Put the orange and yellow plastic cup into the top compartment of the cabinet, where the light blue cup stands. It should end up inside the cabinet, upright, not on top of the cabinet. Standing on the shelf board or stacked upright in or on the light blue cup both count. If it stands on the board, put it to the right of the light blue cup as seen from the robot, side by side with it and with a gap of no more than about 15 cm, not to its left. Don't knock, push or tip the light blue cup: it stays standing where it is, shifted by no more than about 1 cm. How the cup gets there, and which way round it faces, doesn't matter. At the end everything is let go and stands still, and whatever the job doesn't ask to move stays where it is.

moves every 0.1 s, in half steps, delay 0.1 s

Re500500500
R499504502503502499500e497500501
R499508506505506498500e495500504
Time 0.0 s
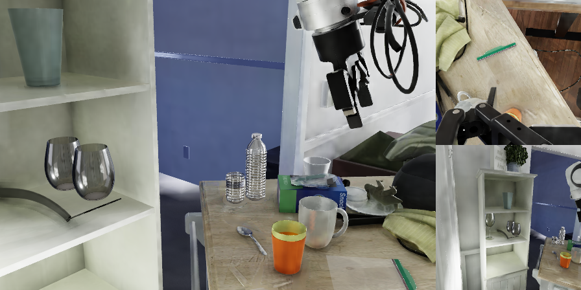C516 R563542430538592505455523414089e631476354

R497512510509510496500e491498509
R493518517513516493500e486498513
R492524523518520491500e482498517
R489528526523522492500e478498520
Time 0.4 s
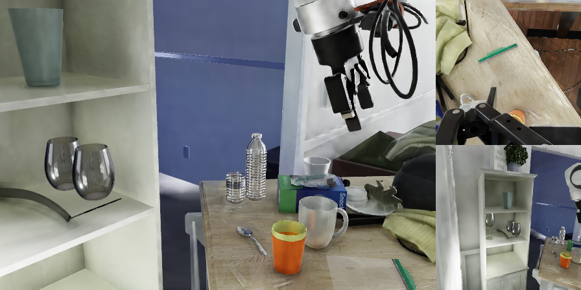C516 R563544431540592505451526417089e630476355

R487532529526526489500e475498521
R487534529529528488500e472498523
R485538533532530490500e469498524
R484542535535532489500e468498526
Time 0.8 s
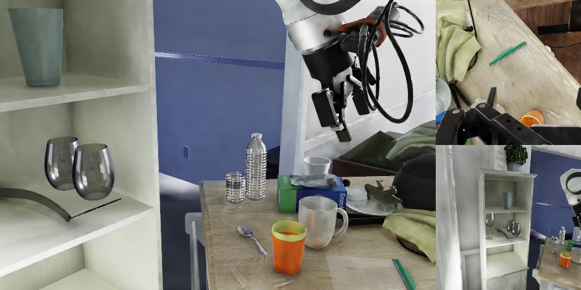C516 R562548434545589510443537427089e627475358

R481544535540532489500e465500527
R480546537541532490500e463500528
R479548536545532492500e460502529
R476550537547532493500e457502529
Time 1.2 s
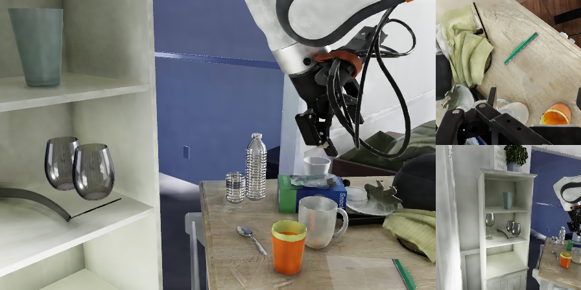C516 R560555439552584518435552444089e622475361

R474552536550532495500e455504528
R471554537551532498500e453506529
R470556536554530501500e451508528
R468556535555528502500e450508526
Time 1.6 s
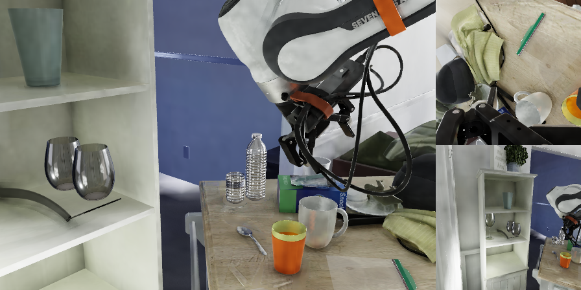C516 R556563444557577528430564469089e615476365

R467556532556526505500e448510525
R466558530555524507500e448512525
R464560526556522509500e448514522
R461560522556518514500e446514521
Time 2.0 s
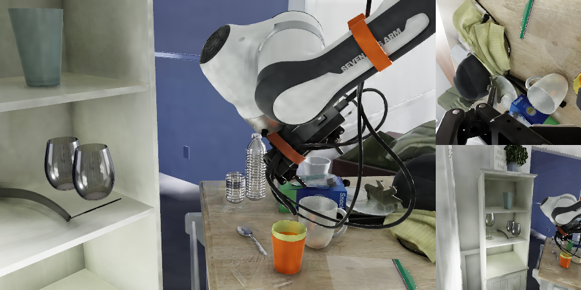C516 R552571448560569540426567497089e608477369

R457560520555516516500e447516519
R458560516554514517500e446518517
R457560513551512518500e447518515
R458562512550510522500e448520513
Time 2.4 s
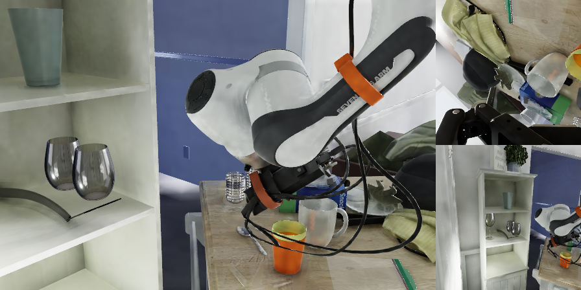C516 R546580450560561553422559520089e601480372

R459562510547508523500e449520511
R460562508545506526500e451520510
R461560504542504527500e452520509
R462560503538502527500e456520506
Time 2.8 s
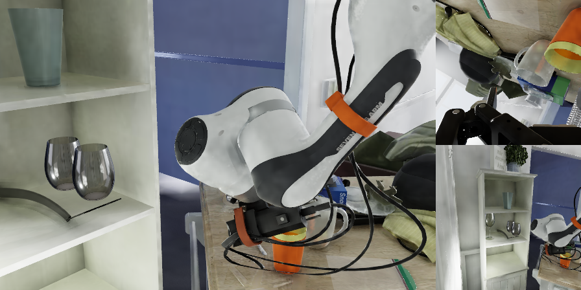C516 R540590451556554564417543536089e593482373

R464558499536500526500e457520504
R467554498533500527500e460520504
R470552497530500525500e462520503
R472550497525498525500e465518502
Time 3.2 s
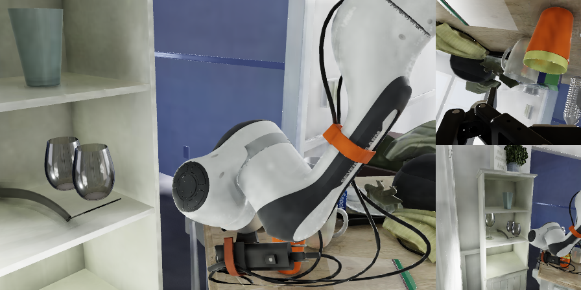C516 R535598450549548572413526542089e587485374

R473546495524498524500e470518502
R476542494520498522500e473516499
R480536494517498520500e476514499
R482532495513496518500e480512499
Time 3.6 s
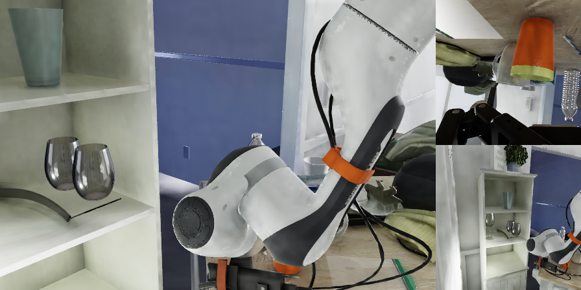C516 R531605448544545577411511544089e582488375

R486526497512496515500e485510499
R489518499510498512500e489506499
R493512501507498508500e492504498
R495508502503498506500e495502497
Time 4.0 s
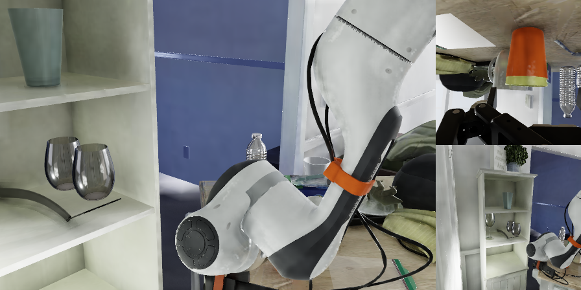C516 R530609447541544580410503544089e580490375

R495504502503498504500
R495502504
R498500504
R498502504
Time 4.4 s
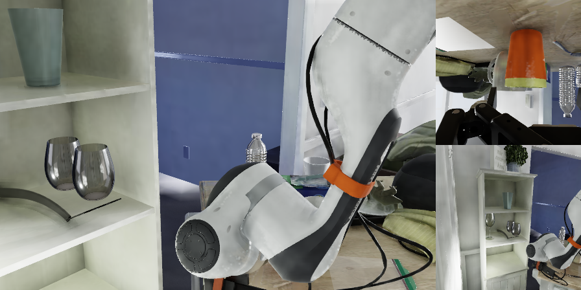C516 R529610447540544580410502544089e579490374

R498502504
hold
hold
hold
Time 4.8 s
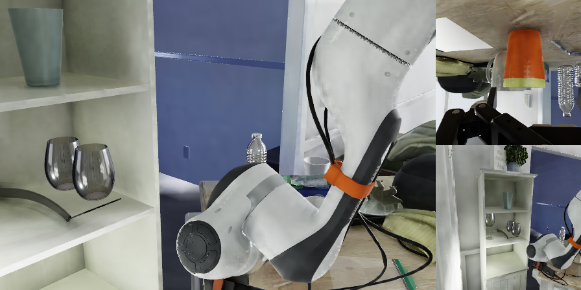C516 R529610448539544581410501543089e579490374

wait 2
R510504519
R521510541
R533520563
R542528579
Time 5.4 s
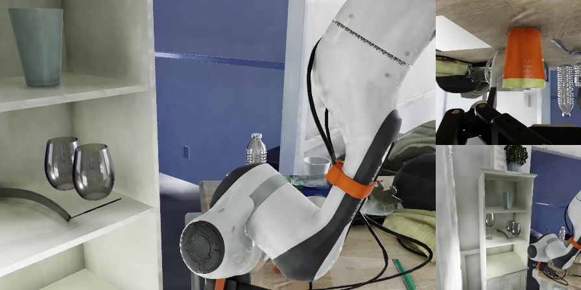C516 R530610450539543581410500543089e579490375

R538528570
R536530569
R531530562
R526528557
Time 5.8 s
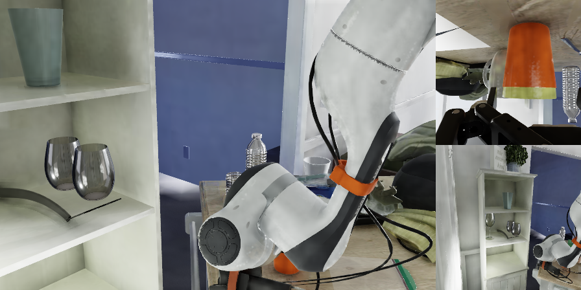C516 R536614461539543581410501543089e579491379

R521526550
R516524542
R511520535
R506516531
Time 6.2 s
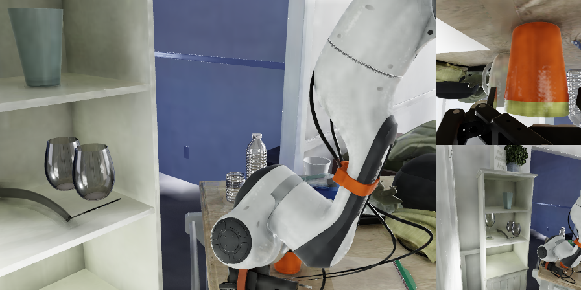C516 R540618468539543581410501543089e578493382

R502512526
R499510527
R499510527
R501512528
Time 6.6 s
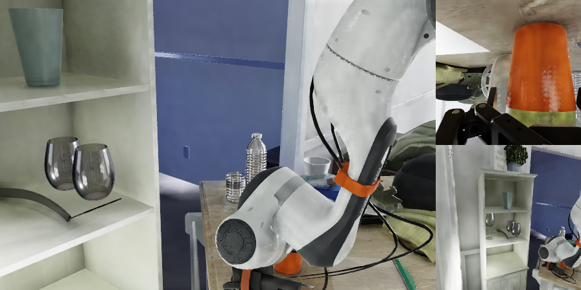C516 R542619470539543581410501543089e578494383

R501512528
R499510522
R497508519
R494506515
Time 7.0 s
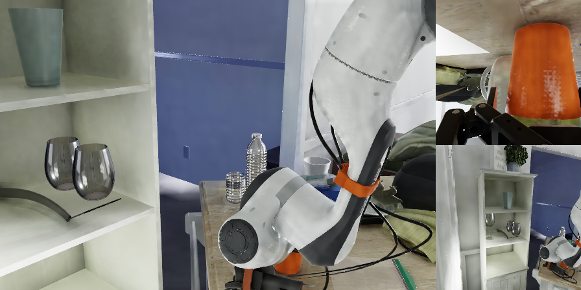C516 R543620472539543581410501543089e577494384

R493504512
R493504512
R493502512
R494502511
R496502507
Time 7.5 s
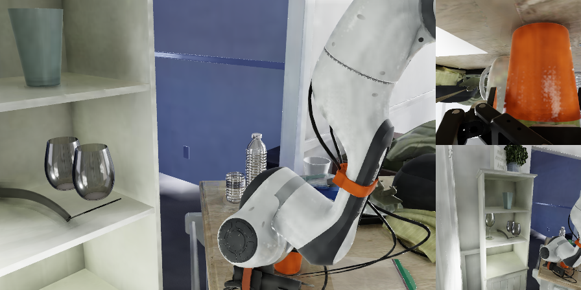C516 R542621473539544581410501543089e577495384

R497502501
hold
hold
hold
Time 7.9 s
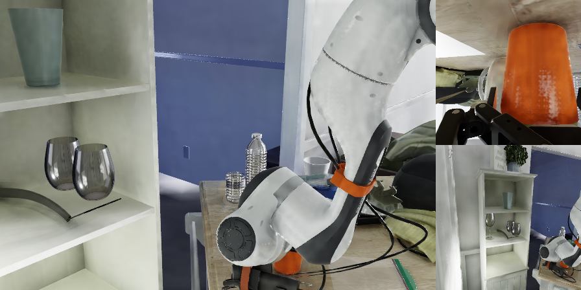C516 R542621474539544581410500543089e577495385

hold
hold
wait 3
R502498501500500500460
R502498501500500500460
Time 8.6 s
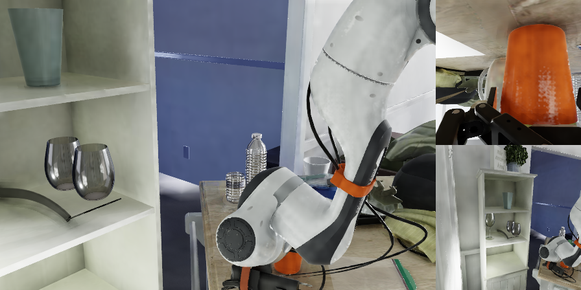C516 R542621474539544581410500543088e577495385

R502498501500500500460
R500498500500500500460
R501498498500500500460
R501498498500500500460
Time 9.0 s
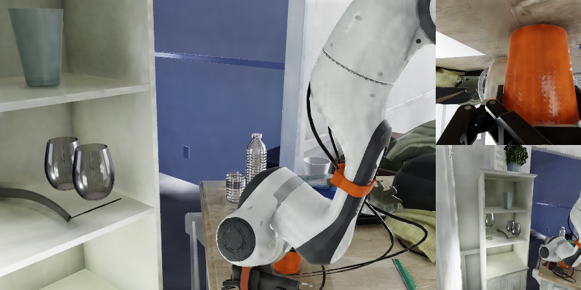C516 R542621474539544581410500543075e577495385

R501498498500500500460
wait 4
R501478498
R499456497
R493420492500498500490
R492390485500496500490
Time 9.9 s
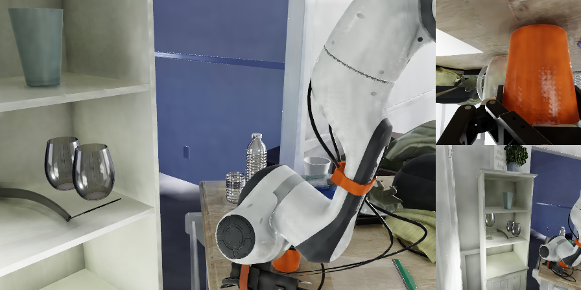C516 R541619474538544581410500543075e578494385

R486364467501488498490
R481350454498480499490
R474346439498474499490
R469346431499470497490
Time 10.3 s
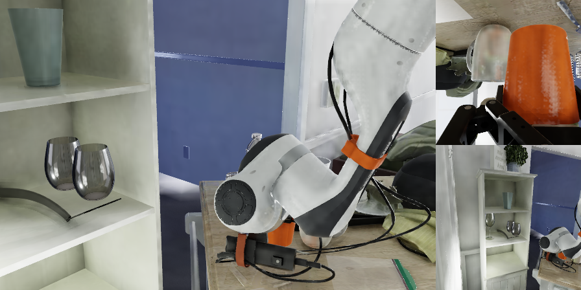C516 R536602473532544584407499536075e588486379

R461352428501468498490
R456358429501468498490
R452364429501468498490
R446370431501468498490
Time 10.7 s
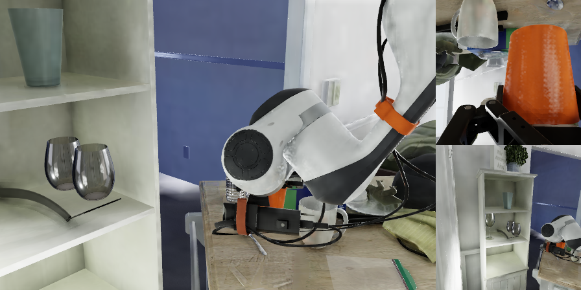C516 R527579465519544588402500521075e604479371

R440376430498466499490
R434380429496466498490
R429386429496466500490
R425388428494468499490
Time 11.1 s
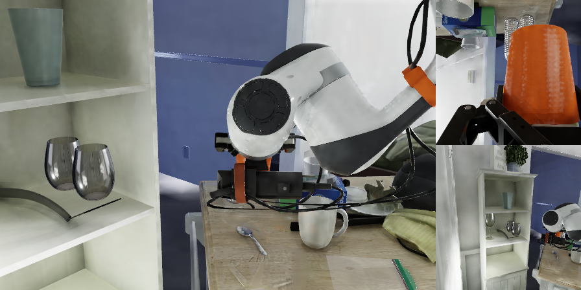C516 R517559456504541591400500504074e616476365

R418390429493468501490
R411390433493468501490
R406392434494468499490
R403392435494468499490
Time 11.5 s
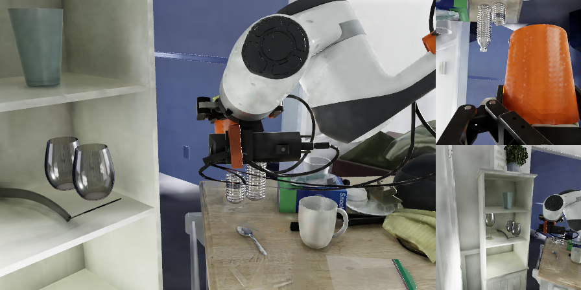C516 R506542446488541590401500487074e623475361

R400394436494468499490
R398394437494468499490
R398392437494468499490
R397392439494468499490
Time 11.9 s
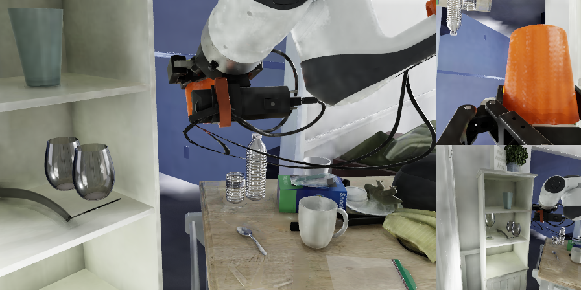C516 R493524437474542587404501471074e626475361

R400394440494470499490
R404400442494470499490
R414416450494474499490
R421430456494476499490
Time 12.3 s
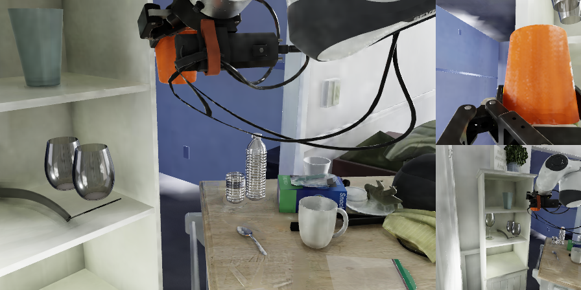C516 R482507429461542582410501457074e625475361

R439460470494484499490
R455484483494490499490
R464500490494496499490
R470508493494496499490
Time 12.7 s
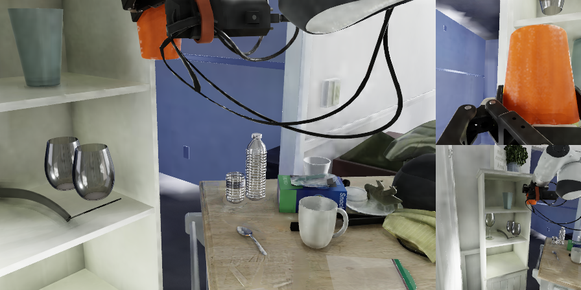C516 R476499425455542579413501450074e624475361

R473508495494498499490
R474506493494498499490
R478504495
R485502499
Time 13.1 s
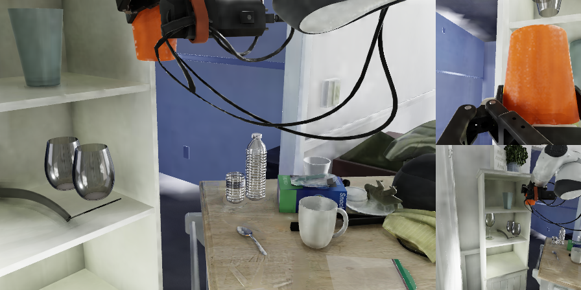C516 R474500424455543578414501450074e622475361

R493502501
hold
hold
R504500500
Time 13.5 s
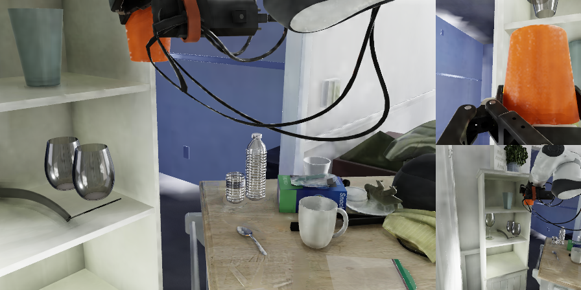C516 R472500424455544578414500449074e620475362

R504500500
R504500500
R504500500
R504500500
R504500500
R505500498
R505500498
R489514512
R473528524
R452538543
R434544556
R432534555
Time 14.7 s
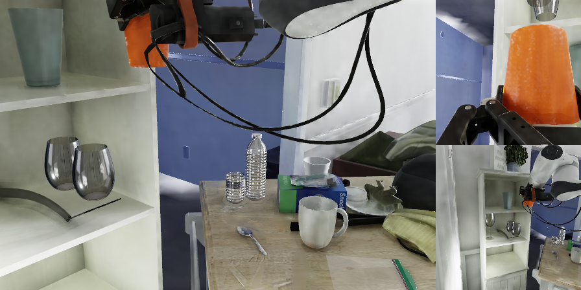C516 R470503427455545577414501449074e618476363

R424524562
R418516565504502505490
R431506554504502505490
R428504555504500505490
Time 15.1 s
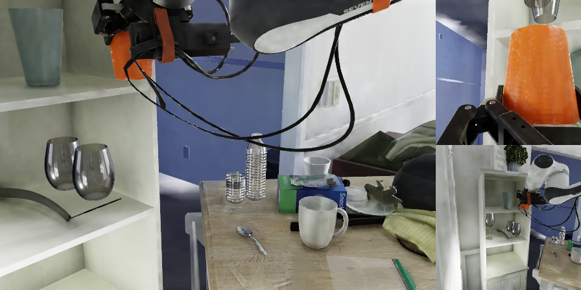C516 R463508434455546577414500449074e609477365

R431502554
R442500546
R444500545
R449500541
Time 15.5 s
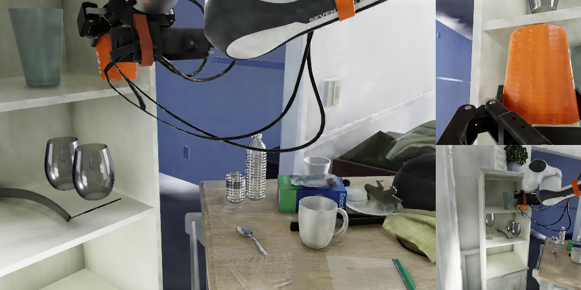C516 R456509440455545577414500449074e601479367

R451500537
R460502529
R466508525
R471512521
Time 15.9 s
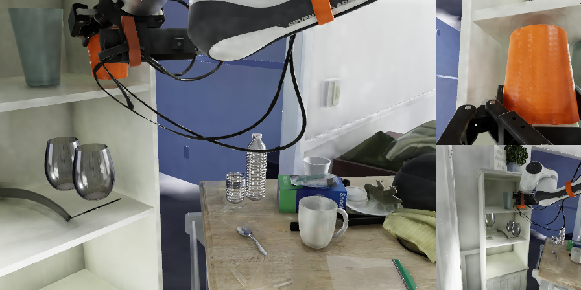C516 R451509444455544578414500450074e596481369

R474516520
R475516521
R479518518
R481518515
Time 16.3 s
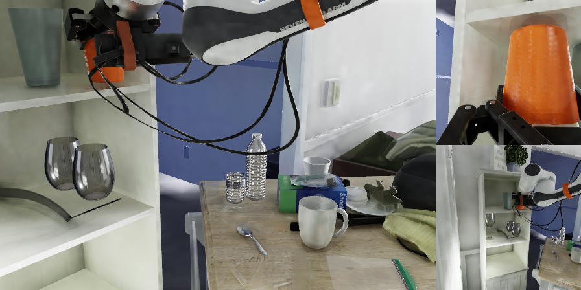C516 R449511445455544577414501449074e594481370

R485516512
R485512510
R487508511
R487504511
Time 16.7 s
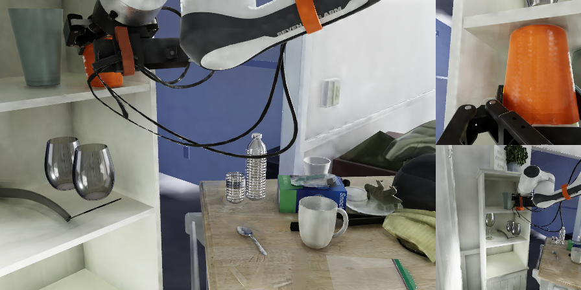C516 R449513445455545577414501449074e593482370

R487504511
R487504511
R490504510
R492504507
R494504503
